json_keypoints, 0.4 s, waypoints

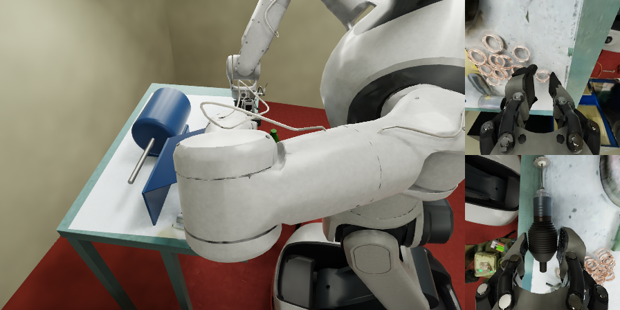R 329 -104 26, -13 48 -87, 96 26 0, 44. L 317 142 13, 7 0 -100, -99 -11 -7, 16. Camera 186 579 626, 18 -71 -68, -97 -25 0
{"right": {"points": [344.7, -162.0, 130.3, 298.4, -112.7, 26.2, 360.2, -95.8, 26.4]}, "left": {"points": [308.9, 141.8, 132.6, 299.2, 139.6, 11.7, 335.1, 143.6, 14.1]}}

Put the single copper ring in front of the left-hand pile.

{"right": {"points": [344.8, -161.9, 130.5, 290.6, -114.8, 26.3, 368.1, -93.6, 26.5]}, "left": {"points": [309.2, 141.9, 132.6, 293.8, 139.1, 11.3, 341.1, 144.1, 14.5]}}
